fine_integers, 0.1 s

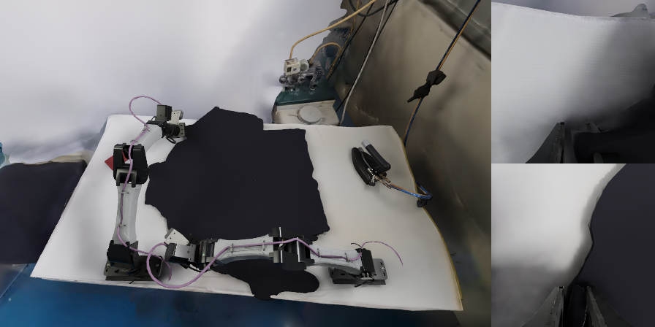R 72 241 20, 39 54 -75, 85 -53 5, 16. L 632 309 19, 56 -29 -78, -10 -95 28, 14. Camera -173 -12 992, 54 1 -84, 1 -100 -1
7231,24141,1959,-23363,-13236,-9250,1601,63214,30873,1893,27049,-198,8473,1446

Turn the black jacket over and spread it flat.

6826,23472,1554,-23223,-14014,-9149,0,62206,30340,1122,27025,160,7690,0
